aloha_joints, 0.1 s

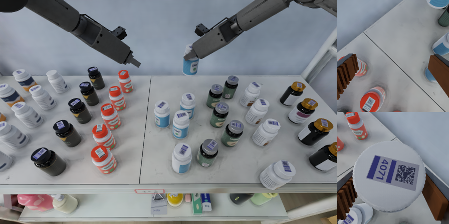R joints 33 86 -32 115 62 -25, 661 -74 194, 44 55 -71, 78 -63 0, 50. L joints -44 72 -68 -105 67 -9, 615 120 202, 46 -46 -76, -70 -71 0, 65. Base. Head 0 49. Camera 185 1 453, 66 0 -75, 1 -100 0
[-0.766, 1.259, -1.180, -1.833, 1.163, -0.149, 0.96, 0.574, 1.495, -0.565, 2.013, 1.086, -0.428, 0.73, 0.000, 0.000, 0.000, 0.000, 0.853]

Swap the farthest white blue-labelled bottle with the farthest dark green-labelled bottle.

[-0.766, 1.259, -1.180, -1.833, 1.163, -0.149, 0.96, 0.563, 1.496, -0.588, 1.988, 1.061, -0.395, 0.54, 0.000, 0.000, 0.000, -0.001, 0.853]
